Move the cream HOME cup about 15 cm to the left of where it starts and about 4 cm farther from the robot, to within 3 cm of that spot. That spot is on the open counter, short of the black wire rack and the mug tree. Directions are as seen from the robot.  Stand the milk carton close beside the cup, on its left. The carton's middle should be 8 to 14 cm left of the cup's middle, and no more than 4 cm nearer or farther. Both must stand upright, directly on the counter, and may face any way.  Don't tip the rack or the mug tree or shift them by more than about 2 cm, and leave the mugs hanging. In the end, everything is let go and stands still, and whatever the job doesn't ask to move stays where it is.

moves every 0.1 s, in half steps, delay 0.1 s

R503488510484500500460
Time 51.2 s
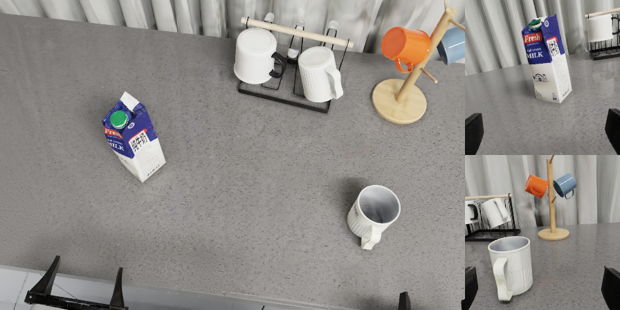C561 R582684288507494600599507493100 L438687302511500599598517489099

R504476520468502499460
R505456546444502500460
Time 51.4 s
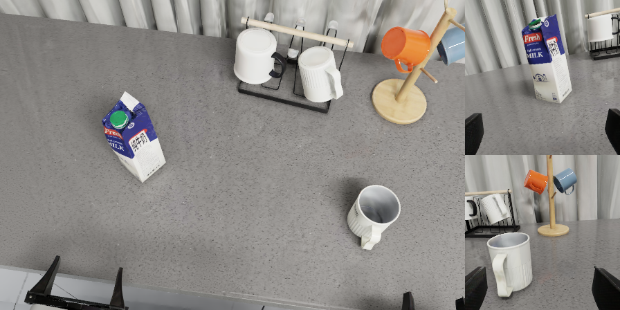C561 R583686289507503600599508492065 L438687302511500599598517489099

R505436566429500497480
R499442591421496496493
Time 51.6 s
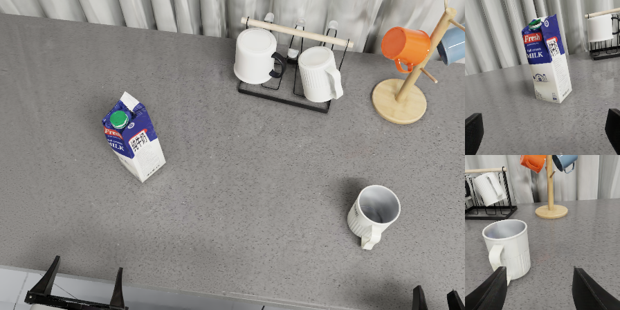C561 R583683293508523597599506491046 L438687302511500599598517489099

R493458607417492496500
R484486618415488497500
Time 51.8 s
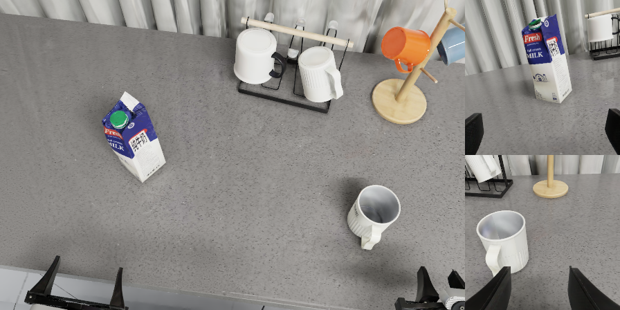C561 R582680301506547588600503492045 L438687302511500599598517489099

R479504625415484499500
R480514603432484499500
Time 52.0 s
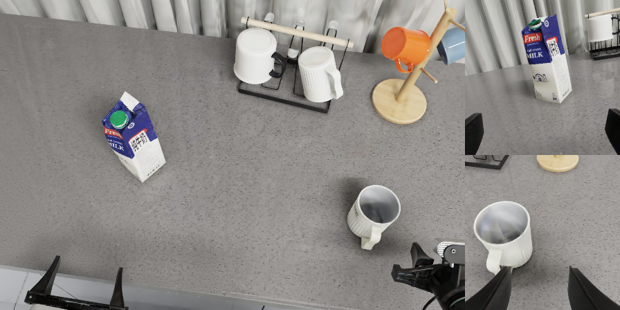C561 R581681312504568573600501495045 L438687302511500599598517489099

R480516576448486499500
R486502538474492501500
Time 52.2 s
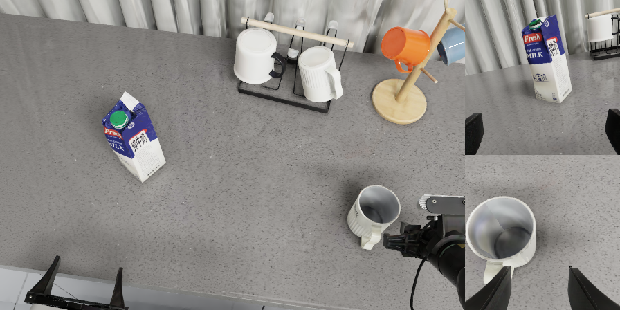C561 R579686320500581559600501499045 L438687302511500599598517489099

R493486513490496499500
R498476498
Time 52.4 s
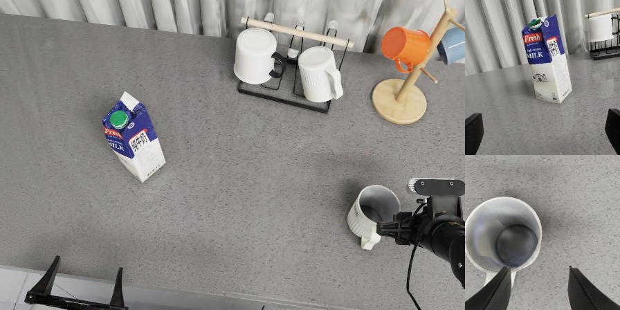C561 R579687322500584554600500500045 L438687302511500599598517489099

R500474496
R500474496
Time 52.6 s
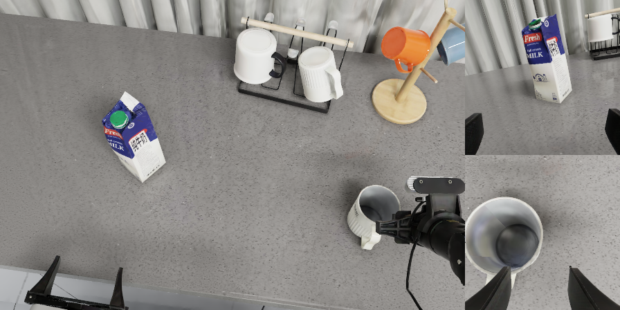C561 R579687322500584554600500500045 L438687302511500599598517489099

R500474496
R500480496
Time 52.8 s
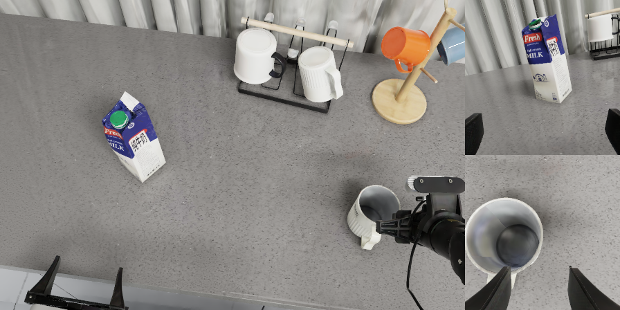C561 R579686322500584554600500500045 L438687302511500599598517489099

R500486496
R500490496
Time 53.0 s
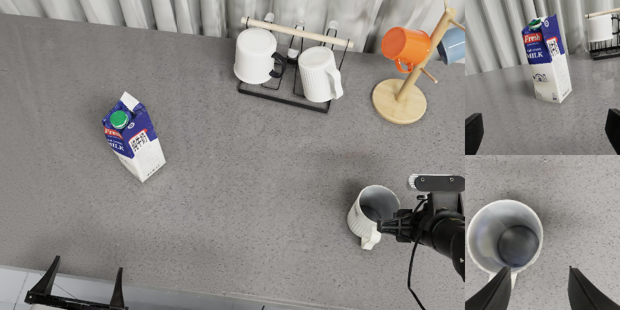C561 R578685322500584554600500500045 L438687302511500599598517489099

R500490496
R500492498
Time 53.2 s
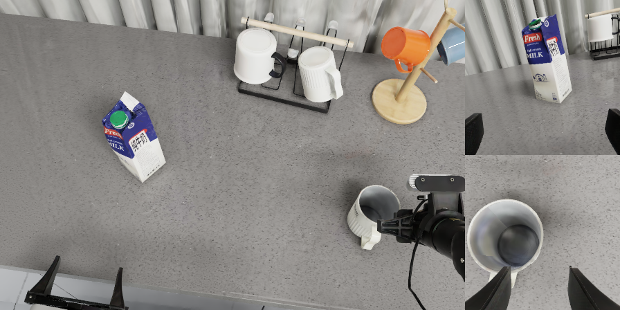C561 R578685322500584554600500500045 L438687302511500599598517489099

hold
hold
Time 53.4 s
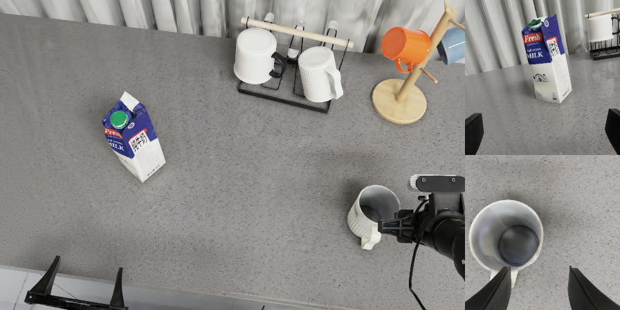C561 R578684322500584555600500500045 L438687302511500599598517489099

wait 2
R500504522
R499508544
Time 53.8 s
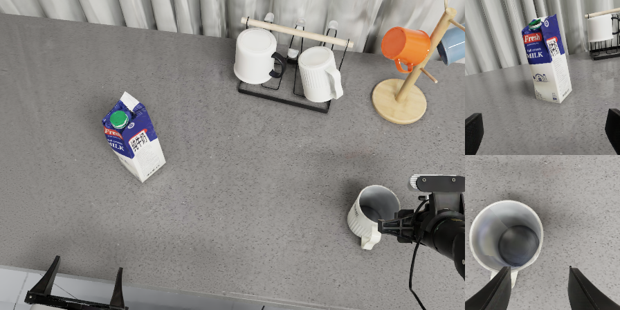C561 R578684322500583555600500500045 L438687302511500599598517489099

R498522559
R498536562
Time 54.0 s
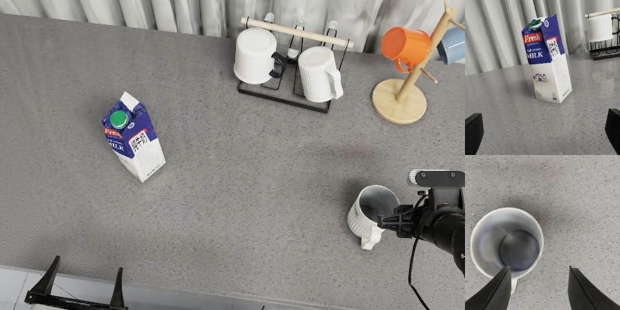C561 R578684326500584554600500501045 L438687302511500599598517489099

R499550552
R500558540
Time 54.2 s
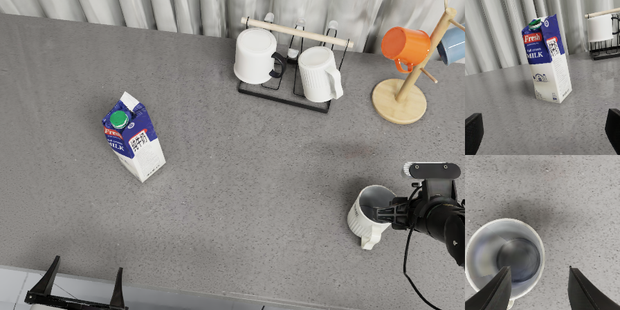C561 R578688330499584554600500501045 L438687302511500599598517489099

R501558528
R502560518
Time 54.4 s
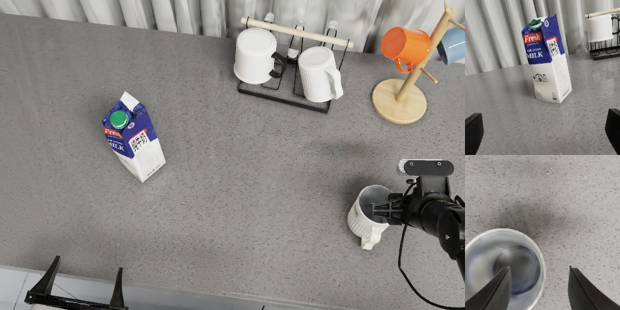C561 R578692332499584554600500501045 L438687302511500599598517489099

R501546514
R501534510
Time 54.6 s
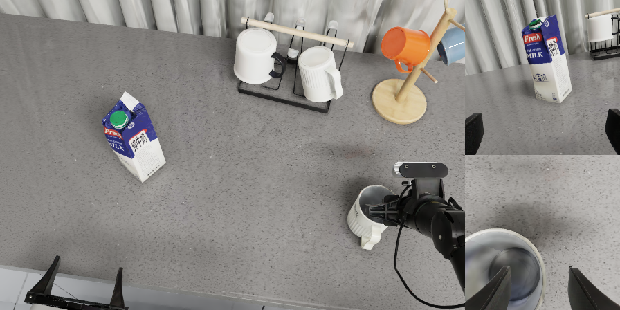C561 R578696333499584554600500501045 L438687302511500599598517489099

R501520508502500502494
R501514506502500502494
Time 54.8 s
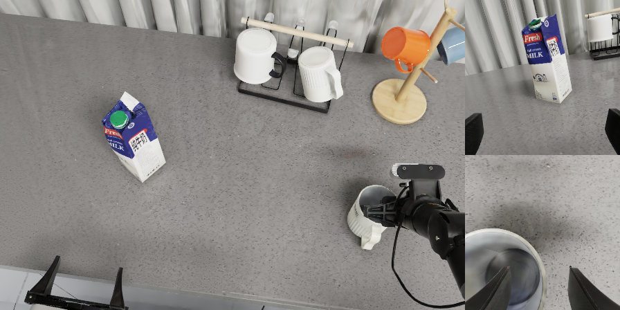C561 R578697333499584555600500501042 L438687302511500599598517489099

R502510504500500500488
R502510504500502500488
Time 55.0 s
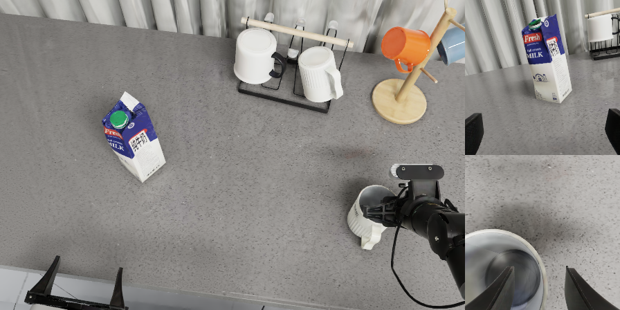C561 R578698334499584555600500502035 L438687302511500599598517489099

R502510502500502500488
R502510502500502500488
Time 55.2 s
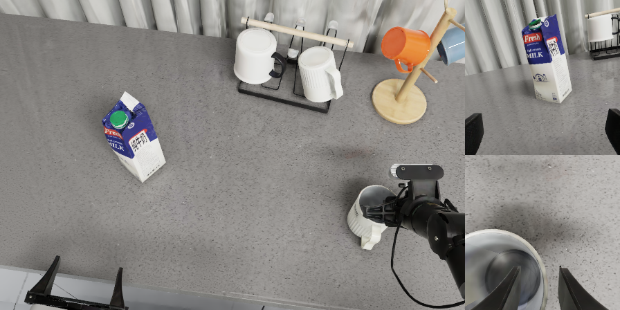C561 R578698334499584555600500502026 L438687302511500599598517489099

R502508502500502500488
R502506502500502500488
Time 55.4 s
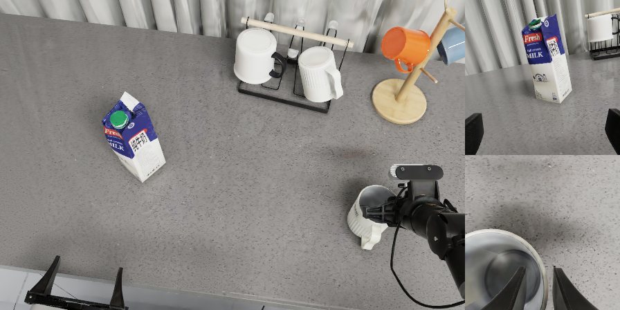C561 R578699334499584555600500501016 L438687302511500599598517489099

R502502502500500500491
R502502500500500500493
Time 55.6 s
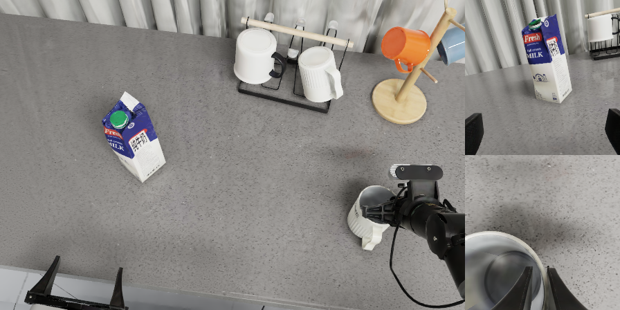C561 R578699334499583555600501501008 L438687302511500599598517489099

R502502498500500500495
R502502498500500500495
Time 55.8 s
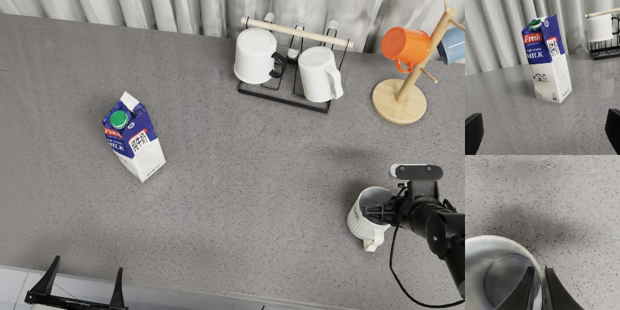C561 R578699334499583555600501501008 L438687302511500599598517489099

R502502498500500500495
R502502498500500500504
hold
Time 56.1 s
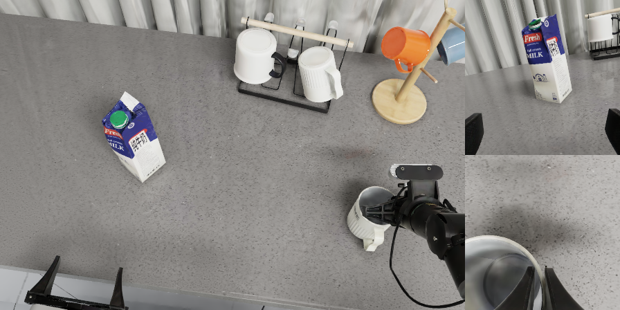C561 R578699334499583555600501501008 L438687302511500599598517489099

hold
hold
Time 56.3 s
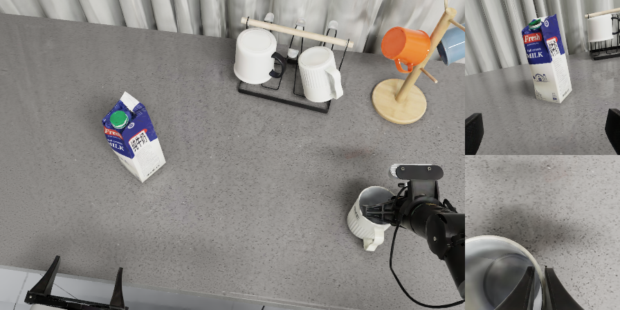C561 R578699334499583556600501500008 L438687302511500599598517489099

R500488498498496500500
R498474498498490500500
R481450506498488498500
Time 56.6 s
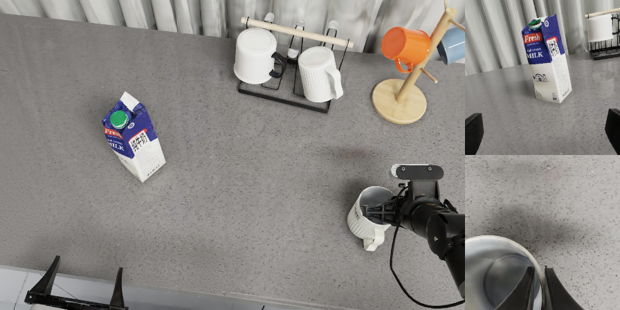C561 R578699334498584555600500502008 L438687302511500599598517489099

R459426516500486500500
R427434534502488502500
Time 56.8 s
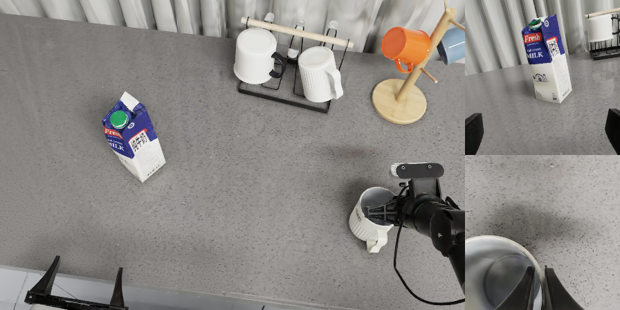C561 R577694335497584554600499506008 L438687302511500599598517489099

R404454540502488502500
R392474543500488502500
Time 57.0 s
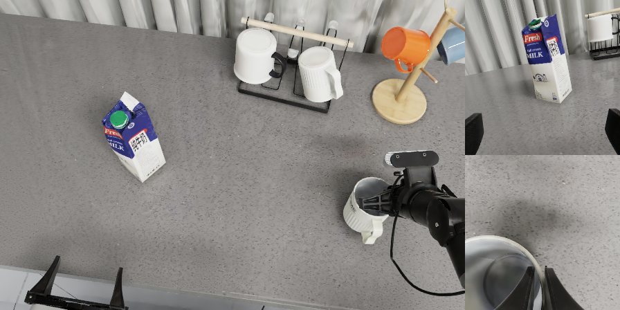C561 R567691339494584554599500512008 L438687302511500599598517489099

R390482545500488502500
R392480547502490502500
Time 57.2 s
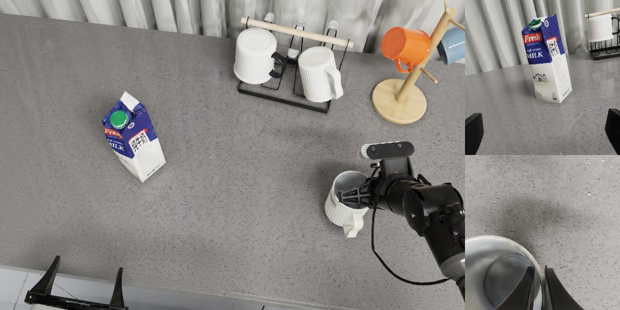C561 R560691342492585553599500515008 L438687302511500599598517489099

R392478545504490502500
R407492538504488502500
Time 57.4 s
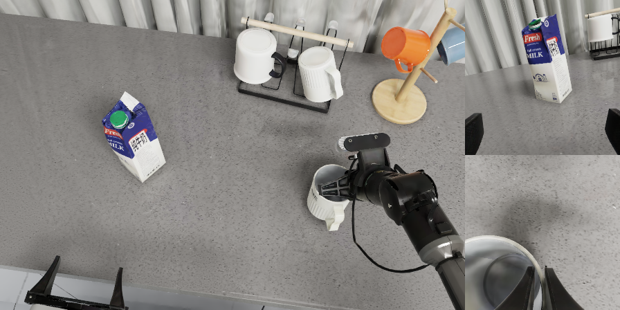C561 R551692346490585552598500518008 L438687302511500599598517489099

R423508530504488502500
R452516519506488501500
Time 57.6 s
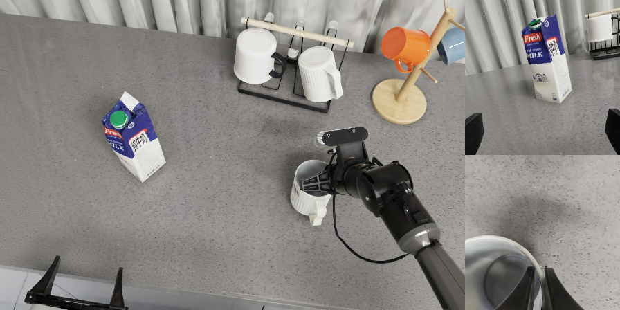C561 R545695348489586550598500522008 L438687302511500599598517489099

R469514515508488501500
R483500512510492503500
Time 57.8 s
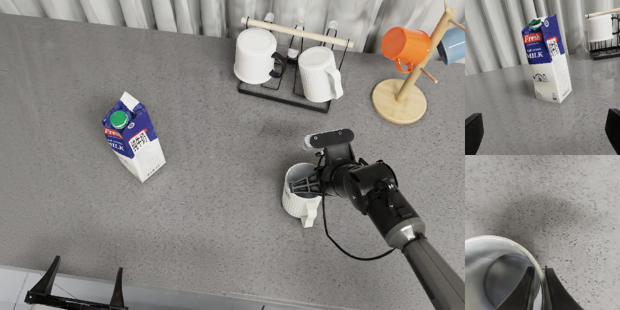C561 R543698349488586550597500524008 L438687302511500599598517489099

R486498505508494503500
R492496501
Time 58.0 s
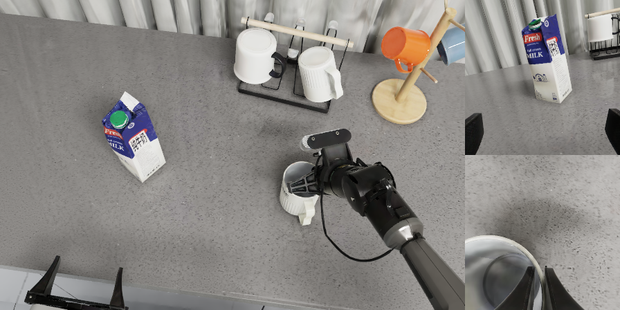C561 R542699350486584552597500526008 L438687302511500599598517489099

R494494497
R495496494
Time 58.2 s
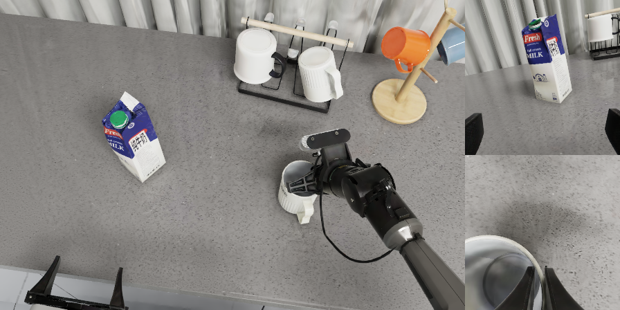C561 R541699350486584553596500526008 L438687302511500599598517489099

R495496494
R495496494
R495496494
R496496496
R496496496
R498496496
R498496496
R498496496
R498496496
hold
